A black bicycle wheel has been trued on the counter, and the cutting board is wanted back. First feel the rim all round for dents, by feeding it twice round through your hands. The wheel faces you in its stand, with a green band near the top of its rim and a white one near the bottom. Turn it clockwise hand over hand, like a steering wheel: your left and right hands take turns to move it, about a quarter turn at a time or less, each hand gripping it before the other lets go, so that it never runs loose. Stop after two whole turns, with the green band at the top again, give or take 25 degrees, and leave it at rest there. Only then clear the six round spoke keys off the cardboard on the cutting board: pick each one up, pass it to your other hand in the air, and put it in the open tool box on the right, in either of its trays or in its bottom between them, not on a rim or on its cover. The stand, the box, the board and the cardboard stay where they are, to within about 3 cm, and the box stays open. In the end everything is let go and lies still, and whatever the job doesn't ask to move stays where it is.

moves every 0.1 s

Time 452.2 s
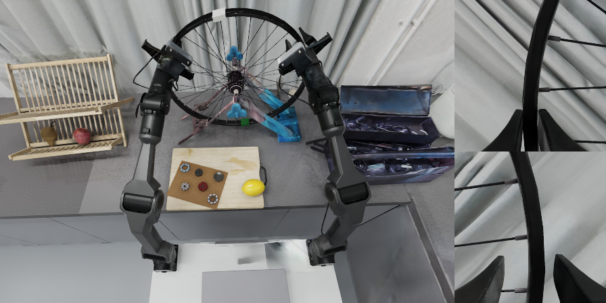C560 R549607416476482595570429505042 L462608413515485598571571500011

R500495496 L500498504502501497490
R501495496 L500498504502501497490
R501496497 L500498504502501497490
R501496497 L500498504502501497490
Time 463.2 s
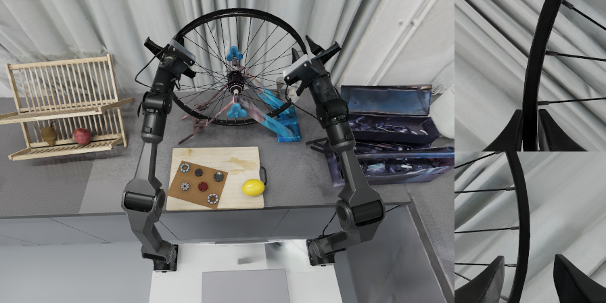C560 R551606404476480595566425501042 L464605413516482597569572502010

R497502502498499503500 L497502503499501497491
R498502502498499503500 L497502503499501496491
R498501501498499502500 L497501502499500497491
R498501500 L497502503499500497491
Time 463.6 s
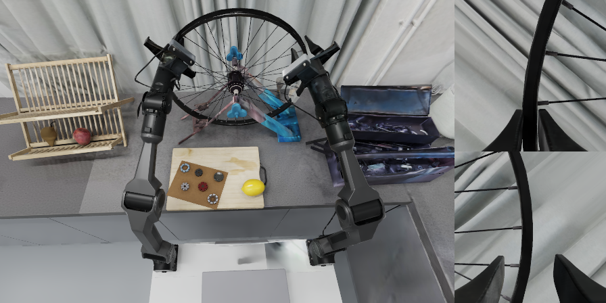C560 R551606404476481595566425502042 L464605413516482597569572501010

L497502503499500496491
L497501502499500497491
L498501502499500497491
L498502502499500497491
R500500504500499502500 L497501502499500496491
R500501508 L497502502499500496491
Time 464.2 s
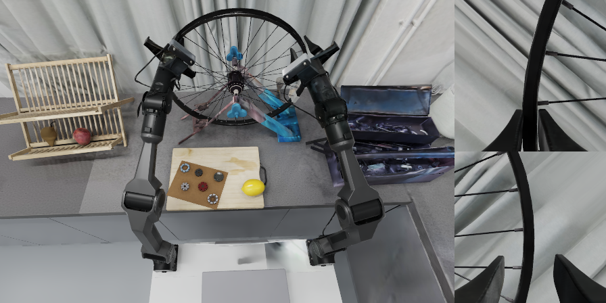C560 R550606405475482595568427504042 L464605413516483597569572501010

R499501515500500502500 L498502502499500496491
R500500521 L498501502499500497491
R501498520 L498501502499500497491
R502498516 L497501502500501497491
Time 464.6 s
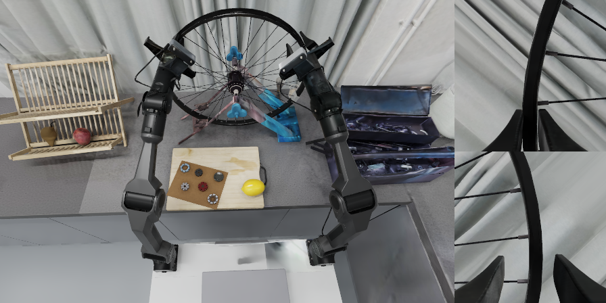C560 R548607411475482595570429505042 L464605413516483597569572501010

R503497512 L498501502500501497491
R503495510 L498501502
R503495506 L498501502500500497491
R504495502 L498502502500500497491
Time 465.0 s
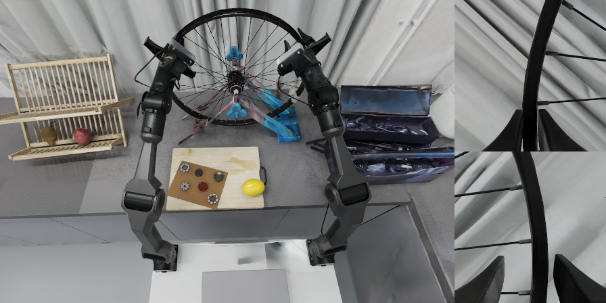C560 R547607415475482595570429505042 L464605413517483597569572501010

R505495498 L498501502500500497491
R505494497 L498501502500500497491
R505494496502502499500 L498501502500500497491
R505494496502502499500 L498501502500500497491
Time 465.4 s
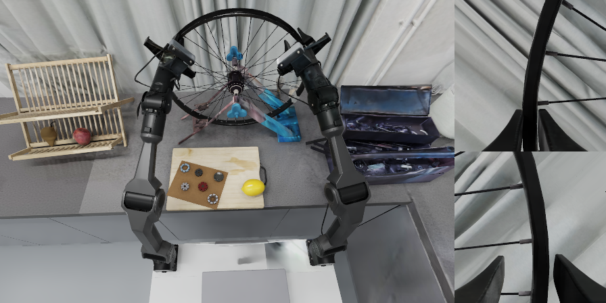C560 R548607416475483595570429505042 L464605413517483597569572501010

R504495497 L498501502500500497491
R503495497 L498501502500500497491
R502496497 L498501502500500497491
R502496497 L498501502500500497491
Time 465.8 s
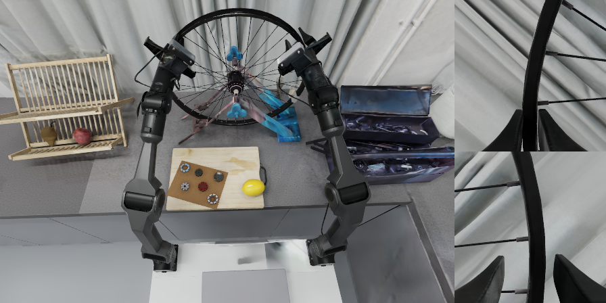C560 R548607416476482596569428504042 L464605413517483597569572501010

R501497497 L498501502500500497491
R500498499 L498501502500500497491
L498501502500500497491
L498501502500500497491
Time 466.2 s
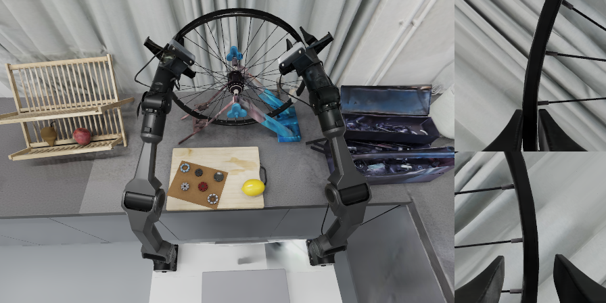C560 R549606415477482595569428503042 L464605413517483597569572501010

L498501502500500497491
R499501501500500500460 L498501502500500497491
R499501501500500500460 L498501502500500497491
R499501501500500500474 L498501502500500497491
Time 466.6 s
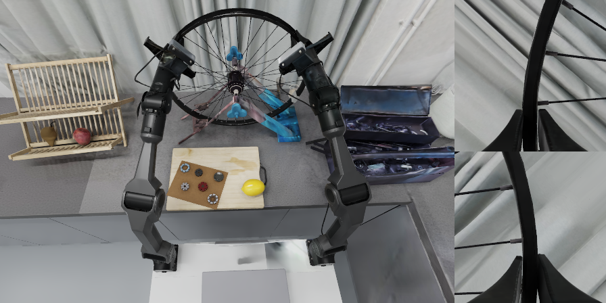C560 R549606415477481595570429503011 L464605413517483597569572501010

R499501501500500499489 L498501502500500497491
R500501500500500498489 L498501502500500497491
R500501500500500498489 L498501502500500497491
L498501502500500497491
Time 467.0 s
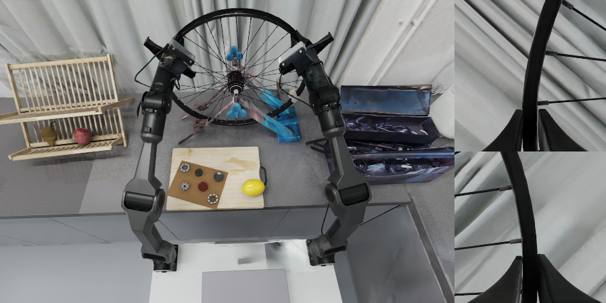C560 R549606415477481595571430503011 L464605413517483597569572501010

L498501502500500497491
L498501502500500497491
L498501502500500497491
L498501502500500497491
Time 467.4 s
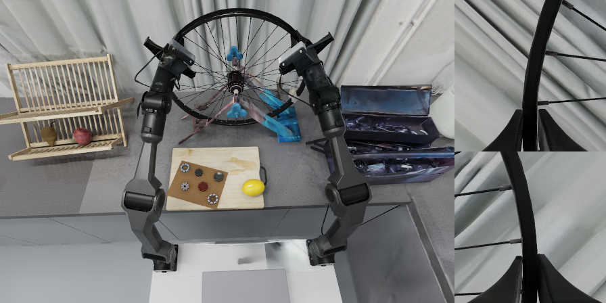C560 R549606415476481595571430504011 L464605413516483597569572501010

L498501502500500497491
L498501502500500497491
L498501502500500497491
L498501502500500497533
L498501502500500497533
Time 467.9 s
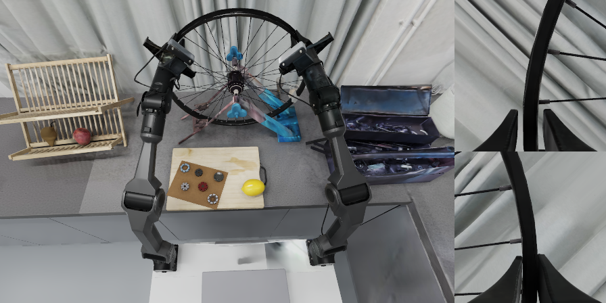C560 R549606415476481595571429504011 L463606413516483597571570501028

L499501502500500498523
L502500500501500502505
L503499499
L503499498501500503500
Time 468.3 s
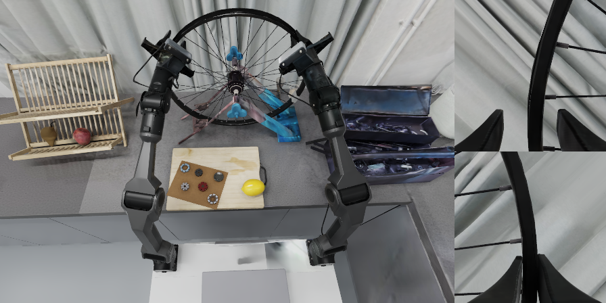C560 R549606415476481595571429504011 L462606414515483597572569501042

L503499498
L501502491
L498503483500500500500
R506507501500500503490 L493505474500500498500
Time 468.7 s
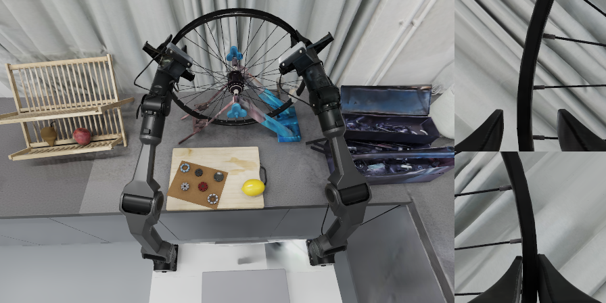C560 R549606415476481595571430503011 L462609412515485598572570500042

R512513501500500507490 L490504467501500495500
R522525501500501515490 L484518471501500487500
R529534502499501520490 L478533479501500480500
R533548502499500527490 L473549490500500473500
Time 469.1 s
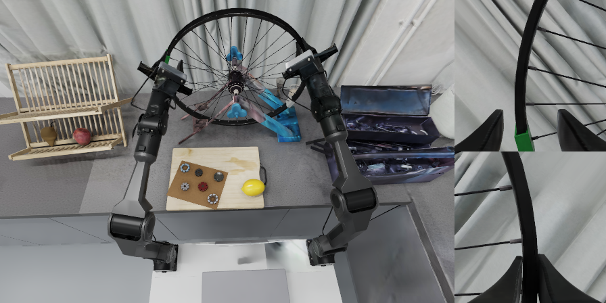C560 R556613415481476595581442502011 L458617402513482597580560500042

R535557503499499531490 L470558497500500469500
R532566503499499535490 L472564501500501464500
R527570503498498536490 L476567502501502461500
R520572504498499536490 L484568505501502460500
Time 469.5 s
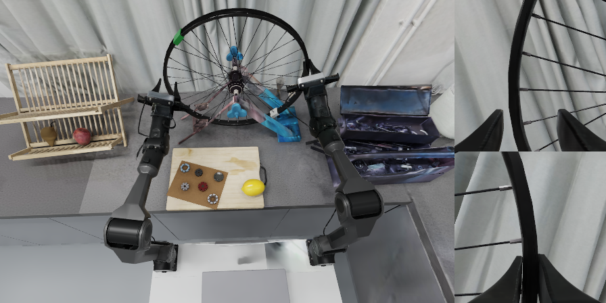C560 R566633415491471595597475502011 L449640401505478598597525501042

R514574504498498536490 L489569507501502460500
R506570504498498534490 L495565510500501465500
R501565504498498532490 L499560511499501469500
R498552503498498526490 L502548510500500477500
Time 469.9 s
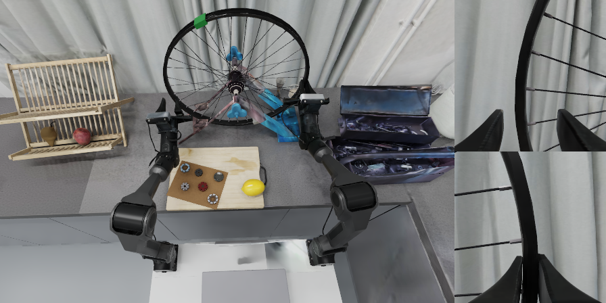C560 R569653416501471596600507501011 L446660403495477597599485502042

R496542503498498521490 L503539508500499482500
R497528502498498514490 L504532507500499487500
R498518502499498509490 L505529506500499489500
R499512502498499506490 L504520504499500494500
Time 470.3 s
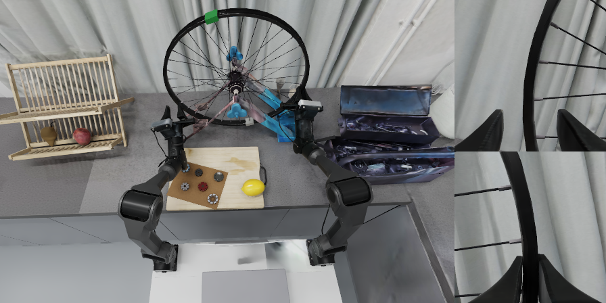C560 R569660416504472596598519501011 L447670404488476596595469504042

R499509501498499505490 L503512503
R499509502498498504490 L503505507
R499509502499498504490 L503502513
R499508502499498504490 L502499521
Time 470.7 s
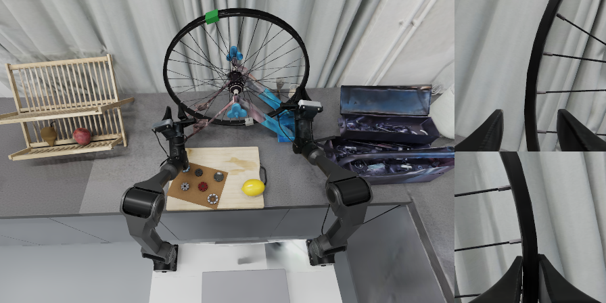C560 R569660416505472596598519501011 L447671406487476596594467504042

R499508501499498504490 L501497527
R499508501499498504490 L501498526
R499508501498499503490 L501498523
R499507501498499503490 L502500515499502502500
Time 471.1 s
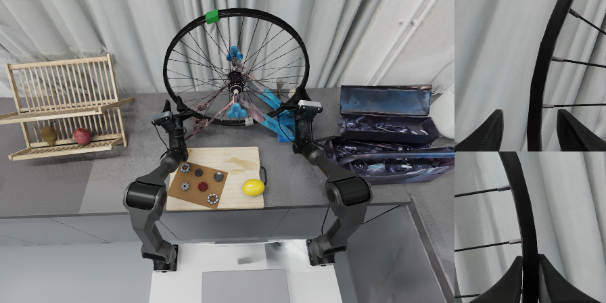C560 R569660416505472596598520501011 L445670413486477596594466505042

R499507501499499503490 L504500509499502502500
R499507502499499503490 L505501505499502503500
R499507501498499503490 L504500503499502503500
R499507501498499503490 L504500503499502503500
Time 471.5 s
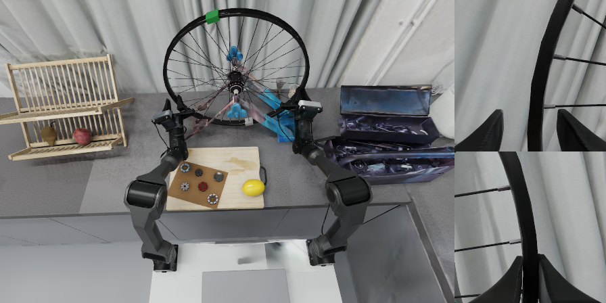C560 R569661416505472596598521501011 L445670414486477596594466505042

R499507501499499502490 L504500503499502503500
R500506501 L503500502
R500505501 L502500502
R500505501
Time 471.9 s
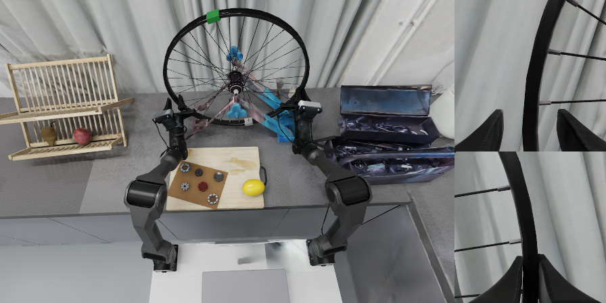C560 R569661416505472596598521501011 L446670415489478597595468504042

R500505501
R500504501
R500504501
R500504501 L500500500500499500460
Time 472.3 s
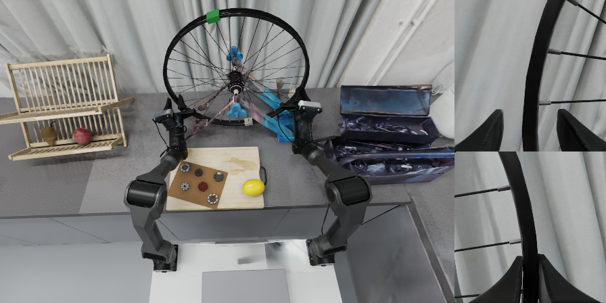C560 R569661416505472596598521501011 L446670415489478597595468504035

R500504501 L500500500500499500460
R500505501 L500500500500500499474
R500504501 L499500499500500499491
R500504501 L499500499500500499491
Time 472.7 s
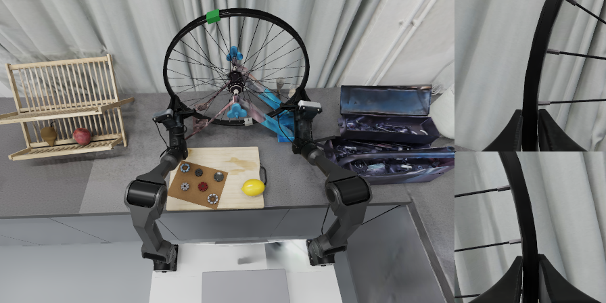C560 R569661416505472596598521501011 L446670415489477597595469504010

R500504501 L499500499500500499491
R500504501
R500504501
R500505501
R500504501
R500504501
R500504501
R500504501
R500504501
R500504501499499501532
R500504501499499501532
R500503501499499502523
R500498501500499502505
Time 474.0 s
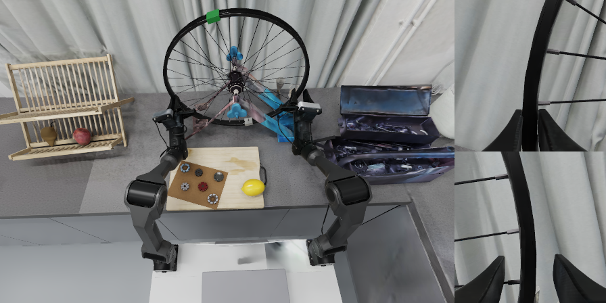C560 R569663416505474596598521501041 L446670415489478597595469504010

R500497501
R500497501
R500497501
R499500493
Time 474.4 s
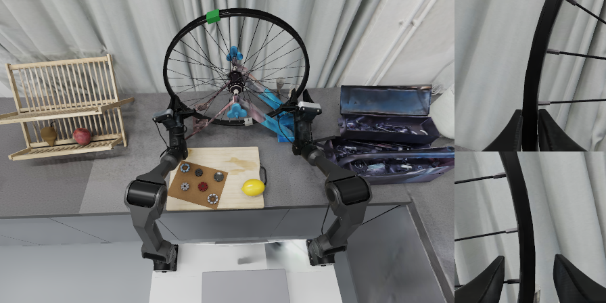C560 R569664416505474597598522501041 L446670415489478597595469504010

R499502486
R498504474500499500500 L498492500500500503491
R497502466500498499500 L496484499500500507491
R497479467502498491500 L494470498500499514491
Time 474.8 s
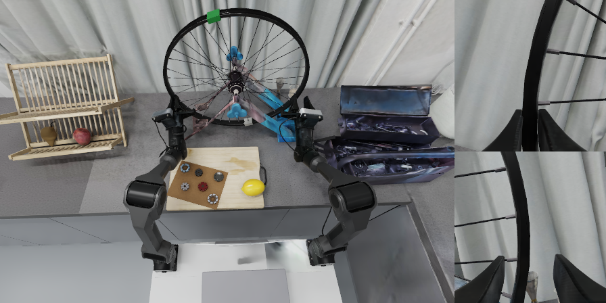C560 R569666409503477597598521502041 L446669415490479597596471503010

R498459472502498483500 L493456498501499520491
R498444479502499475500 L494440497502499526491
R499442485500500470500 L496432496502499530491
R493437491500501465500 L502428496502499532491
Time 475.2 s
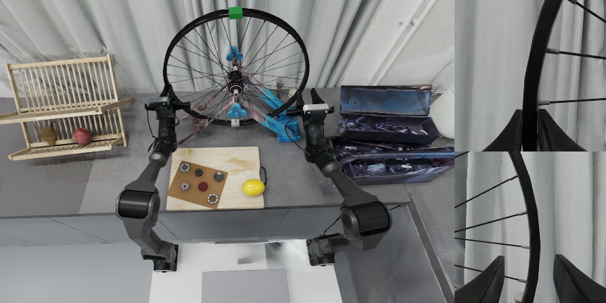C560 R568647402494473596600495505041 L444652415496478597600498503010

R488434495500501462500 L506427496502499532491
R482434500499502462500 L513428496502499532491
R478436503499502463500 L518429496502498531491
R477446505499502468500 L524433496502498530491
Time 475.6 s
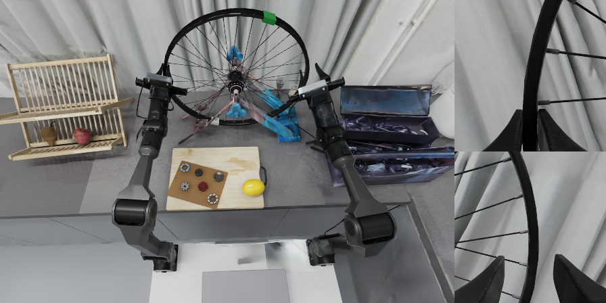C560 R562622401483475595588454504041 L448629414505478597593535503010

R476457507499501473500 L529437497501498530491
R478473511498501480500 L530446497501499526491
R480482513497500484500 L530453498501501523491
R483486511498500488500 L525465499500501517491
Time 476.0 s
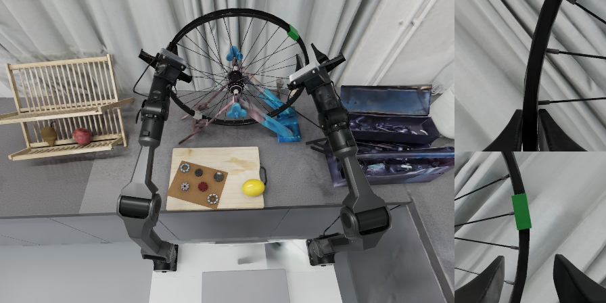C560 R555609403479479595573432501041 L459611414512481597577564503010

R484487509499499489500 L521474499500502514491
R488493507499498495500 L512486500500502506491
R491498505 L506493501
R493502504498498502500 L502497501
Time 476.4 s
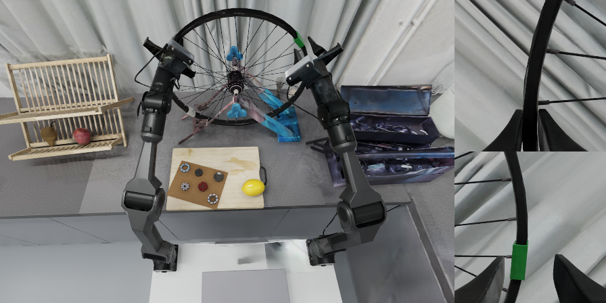C560 R553606404477480595566425501041 L463606414516483597570571501010

R493503503498498503500 L501498501
R494503503499498504500
R494502503499498503500 L501498501
R496501502
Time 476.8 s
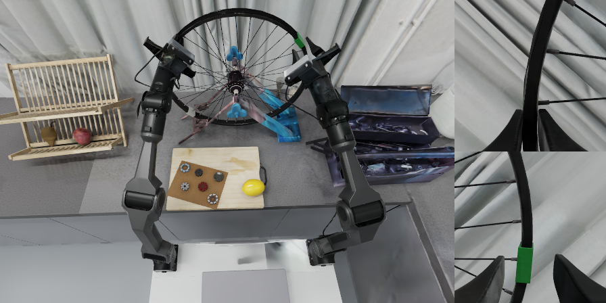C560 R552607404476482595568426503041 L464606414516483597570572501010

R497500501
hold
hold
hold
hold
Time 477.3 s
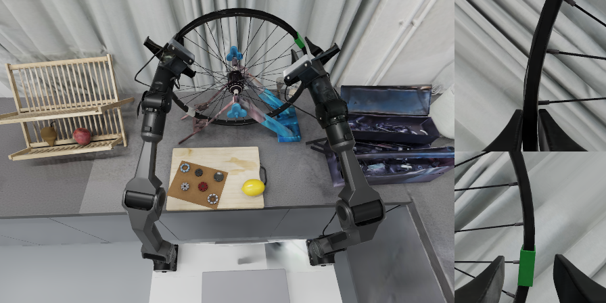C560 R551607405476482595568427503041 L464606414516483597570572501011

hold
hold
R499499506
R498498511
R496498519
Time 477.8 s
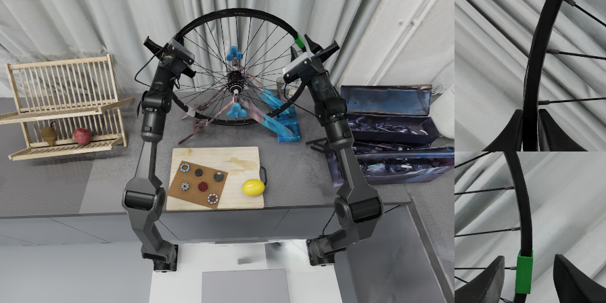C560 R551606407476480595569427503041 L464606414516483597570572501011

R495499524
R496499523
R496499519
R498499510
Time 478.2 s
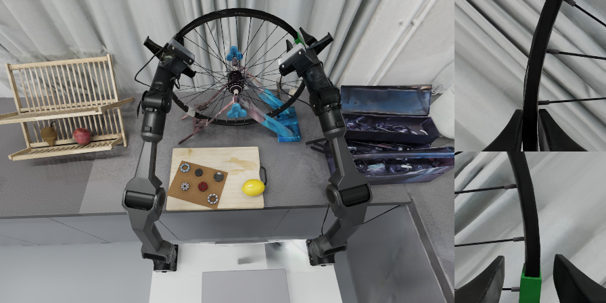C560 R549606415476482595569427504041 L464606414516483597570572501011

R500498502
R501497497
R501495496
R501495496
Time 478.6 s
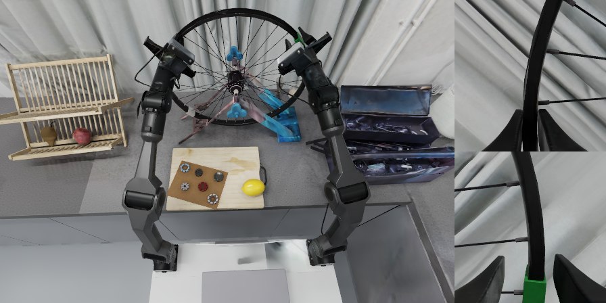C560 R548607416476482595569427504041 L464606414516483597570572501011

R501496496
R501497496
R501497497
R501498497
R501497497
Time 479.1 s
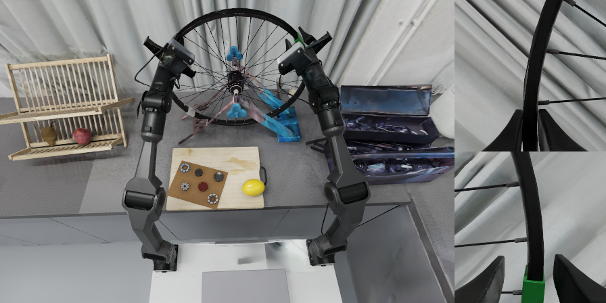C560 R548606416476482595568427504041 L464606414516483597570572501011

R501497497
R501499498
hold
hold
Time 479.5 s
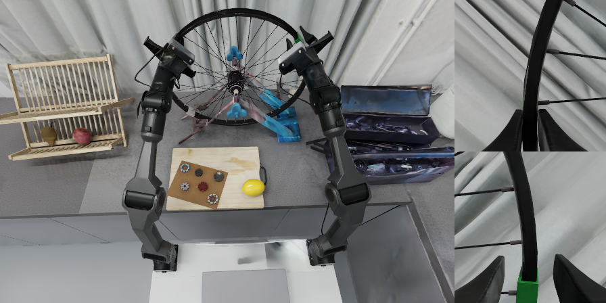C560 R549605415476482595568427503041 L464606414516483597570572501011

R500502501
R500502501
hold
hold
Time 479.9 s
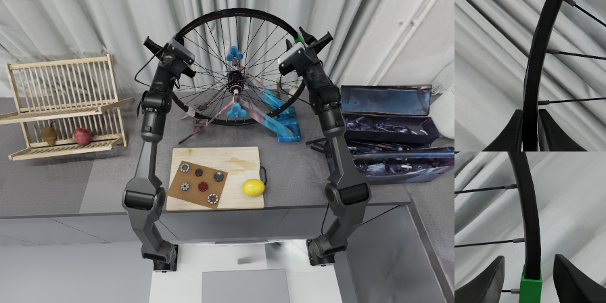C560 R549606415476482595568427504041 L464606414516483597570572501011

hold
hold
hold
R500499500501501501460
R500499500501501501460
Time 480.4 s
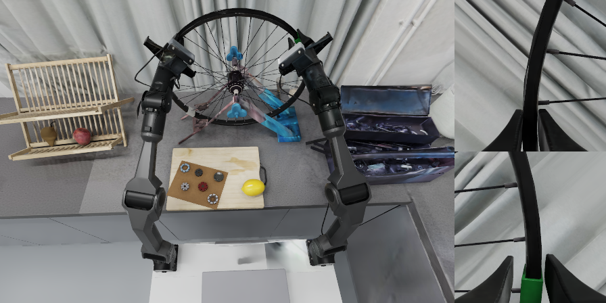C560 R549606415476482595569428503021 L464606414516483597570572501011

R500498500501500501474
R499499500500500500486
R499499500500500499486
R499499500500500500486
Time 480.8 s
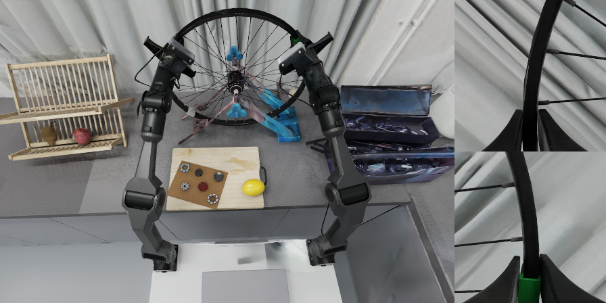C560 R549606415477482595569428503015 L464606414516483597570572501011

hold
hold
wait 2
L499500501500500498533
L499500501500500498533
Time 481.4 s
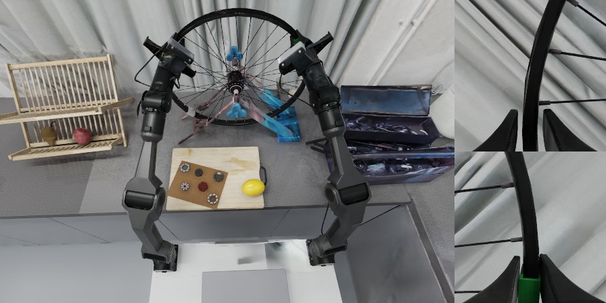C560 R549606415477482595569428503015 L463606414516483597572569500028

L500500500500500499523
L501498498501499503500
L501497498502499503500
L501498498502499503500
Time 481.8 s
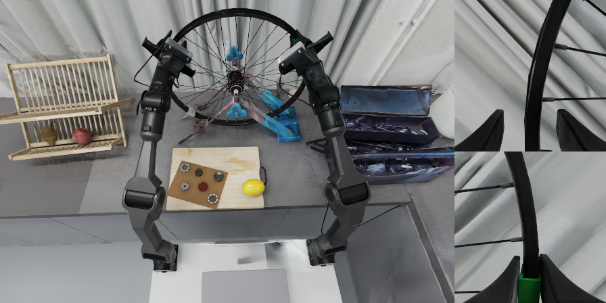C560 R549606415477482595569428503015 L462606415515483597573568500042

L502498498
L500502491
L498505483499500501500
R506507500500500504490 L494507475499500499500
